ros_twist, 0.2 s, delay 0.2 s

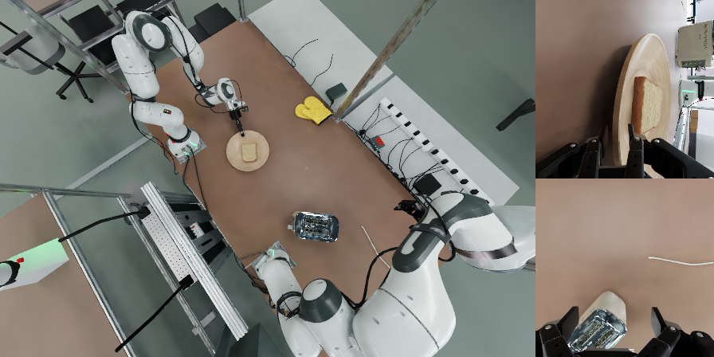R 572 -581 432, -5 0 -100, -7 -100 0, 89. L 331 313 30, -27 -81 -52, -17 -50 85, 30. Camera 160 -191 1094, 11 13 -99, 79 -62 1

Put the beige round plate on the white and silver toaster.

right_twist: {linear: {x: 0.000, y: 0.000, z: 0.000}, angular: {x: 0.00, y: 0.00, z: 0.00}}
right_gripper: {position: 0.089}
left_twist: {linear: {x: 0.002, y: -0.001, z: 0.000}, angular: {x: 0.00, y: 0.00, z: 0.00}}
left_gripper: {position: 0.029}
